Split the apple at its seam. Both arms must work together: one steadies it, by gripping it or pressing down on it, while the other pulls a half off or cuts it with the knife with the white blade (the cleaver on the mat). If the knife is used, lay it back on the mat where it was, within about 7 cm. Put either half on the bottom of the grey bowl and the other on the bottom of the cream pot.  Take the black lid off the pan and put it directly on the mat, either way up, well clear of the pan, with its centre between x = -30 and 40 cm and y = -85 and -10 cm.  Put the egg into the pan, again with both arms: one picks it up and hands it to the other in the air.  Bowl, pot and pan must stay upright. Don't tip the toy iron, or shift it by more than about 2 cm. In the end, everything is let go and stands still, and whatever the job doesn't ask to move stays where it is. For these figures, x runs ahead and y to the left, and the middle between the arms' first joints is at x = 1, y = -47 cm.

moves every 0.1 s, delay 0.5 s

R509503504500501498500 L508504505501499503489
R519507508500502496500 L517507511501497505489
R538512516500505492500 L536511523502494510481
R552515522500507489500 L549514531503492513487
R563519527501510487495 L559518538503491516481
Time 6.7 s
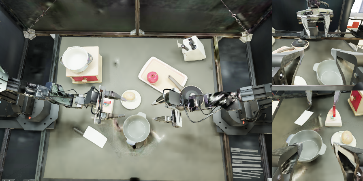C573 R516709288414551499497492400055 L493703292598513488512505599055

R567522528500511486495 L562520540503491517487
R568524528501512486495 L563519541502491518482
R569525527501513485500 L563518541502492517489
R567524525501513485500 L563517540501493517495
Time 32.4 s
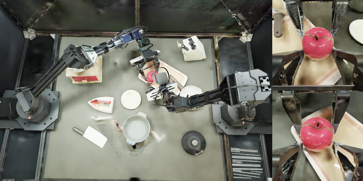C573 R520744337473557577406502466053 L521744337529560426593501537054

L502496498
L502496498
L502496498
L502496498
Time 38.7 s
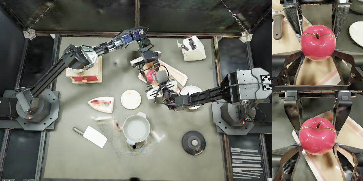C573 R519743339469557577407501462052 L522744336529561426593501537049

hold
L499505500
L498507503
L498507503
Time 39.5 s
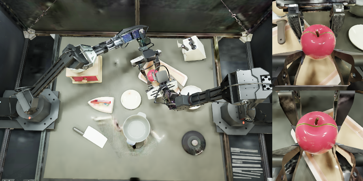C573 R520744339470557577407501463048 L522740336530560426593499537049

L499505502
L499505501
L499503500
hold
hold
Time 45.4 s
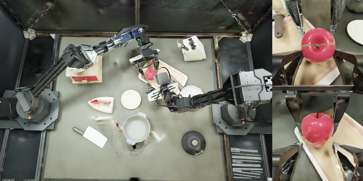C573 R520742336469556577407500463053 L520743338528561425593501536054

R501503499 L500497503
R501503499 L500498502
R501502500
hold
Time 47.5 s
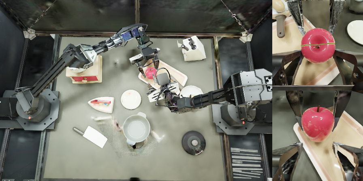C573 R521742336470558576408503461053 L521742339529561426593500536054

R495493502 L500500500500500500506
R495493502
R495493502
R495493501
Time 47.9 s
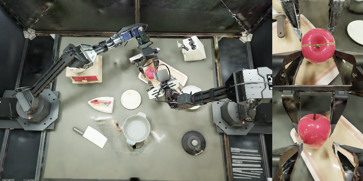C573 R521741339471558576408503462053 L521742339529561426593500536052

R497494501
R498495501
R499498500
hold
hold
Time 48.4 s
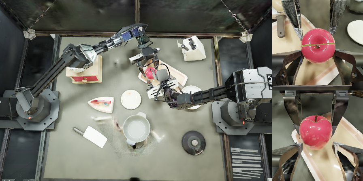C573 R520740339470558576408503462053 L521742339529561426593500536052

hold
R498499501
R497499503
R497499504 L500500500500500500514
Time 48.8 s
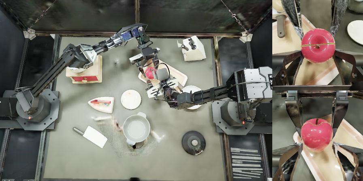C573 R520739339470558576407501462053 L521742339529561426593500536052

R498499504
R498500504
R498500503
R498500502
R498500501
L500500499500500500495
R498501501 L500500499500500500495
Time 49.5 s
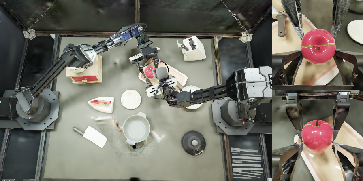C573 R519738341470558576407501463053 L520742340529561426593500537054

R498501501 L500500499500500500494
R499501501 L500500499500500500495
R499502501
R499501501 L500500499500500500506
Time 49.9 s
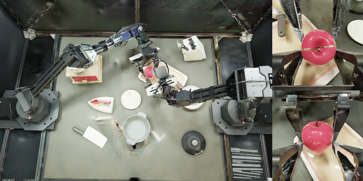C573 R519738341470558576407500463054 L520742340529561426593500537054

R499501501501499499495
R499501501501499499495
R499502500500499500494
R499501500500499500506
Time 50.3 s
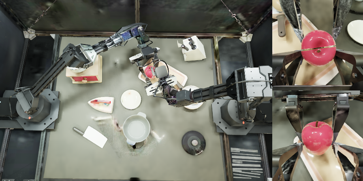C573 R518738342470558576407500463054 L520741340529561426593500537052

L501500498
L501500498
L501500498
L501500498
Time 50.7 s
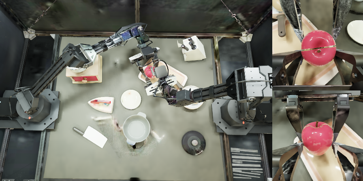C573 R518738342469557576407501462053 L520741340529561426593500537052

L501500498
L501500498
L501500498
L501500498
L501500498
L501500498
L501500498
L501500498
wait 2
R500501499500500500490
hold
L500499499500500500514
L500499500500499500500
L500500501499497500500
L498500505500495500500
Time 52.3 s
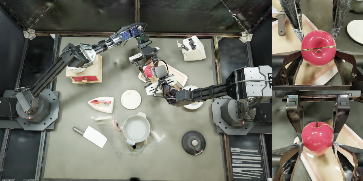C573 R518738342469557576408501462052 L520741340529561426593501537052

L495501512500493500500
L494501514500493500500
L494501514500493501500
L494501514500494501500
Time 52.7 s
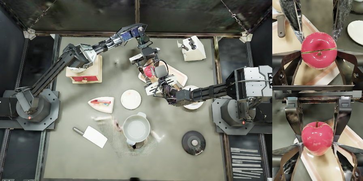C573 R518738342469557576408501462051 L521741338529561426593500537055

L494501514500495501500
L493501513500496501500
L493501513500496501500
L493501513500497500500
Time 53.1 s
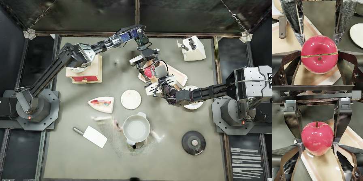C573 R518738342469557576408501462051 L522742338533560427591500542055

L493501513500497500492
L494501513501498500492
L494501512501498501484
L495501512501498501484
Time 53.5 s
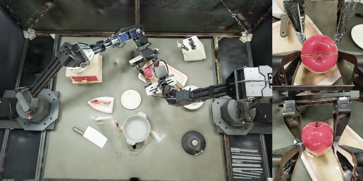C573 R518738342469557576408501462051 L522742338535560428589501545055

L495501511501498501484
L495501511500498501492
L496501510500498501492
L497502508500498500492
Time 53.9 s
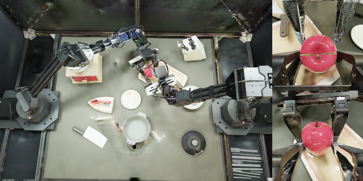C573 R518738342469557576408501462051 L521742338536560429589500545051

R500500500500500500484 L499502501
R500500500500500500487 L504500489
R500500500500500500492 L506500484500503500490
R500500500 L500500500500500500490
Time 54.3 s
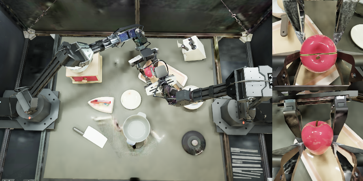C573 R518738342469557576408501462049 L521741340536560429589500546050

R500500500 L500500500500500500490
L499500502
L500500503
L499500503
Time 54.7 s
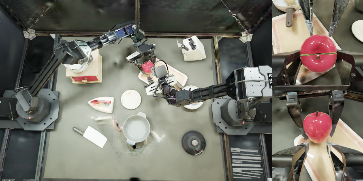C573 R518738342469557576408501462031 L519742344538561431587501549050

R503495491499500501505 L497490502499497502490
R507491483499501502505 L495480501498495504490
R512486471494505511510 L489474490494485512490
R514482465488510520507 L482474481491476519490
R513485469484513526510 L481477472489470522490
R512489475482514527507 L481481467487469522490
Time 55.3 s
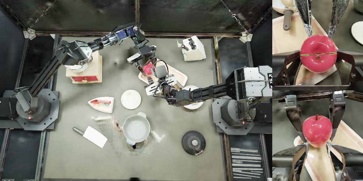C573 R518738342469557576408501462031 L520742342538561430588501548050

R508492481481515526511 L480486464486469522490
R504494485480514525507 L480489466486468522490
R498495489480514524500 L480491467486467521490
R493495492479514523500 L480492466486467520490
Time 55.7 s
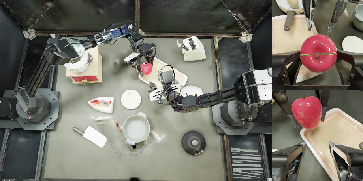C573 R521735332465559573406482470042 L516733339541562434574519564050

R486494497479514523500 L479494465485467519490
R482494502478515523500 L479495465485467519490
R476492508478516522500 L480497468486469517490
R469489511478516522500 L482499471487471515490
